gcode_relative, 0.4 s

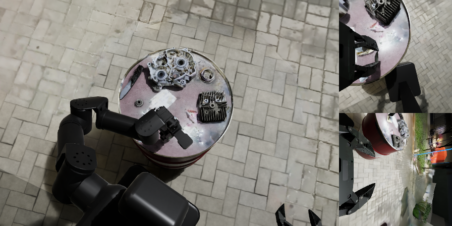R 379 -436 209, 75 33 -58, 40 -92 0, 95. L 336 115 62, -2 -13 -99, -97 23 -1, 43. Camera 140 -14 1320, 21 16 -96, 59 -81 0

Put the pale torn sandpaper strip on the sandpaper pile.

T2 G91 G1 X27.9 Y39.3 Z0.4 A-1.1 B-0.2 C22.6 S36.0
